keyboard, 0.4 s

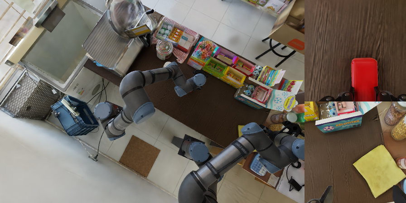R 654 998 -17, 17 96 20, 77 0 -64, 87. L 307 1309 339, 6 99 12, 90 0 -43, 28. Camera 1330, 0 99 16, 100 0 0

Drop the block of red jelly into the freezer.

L> a44 r86 s5 k1 q3 j1 x27
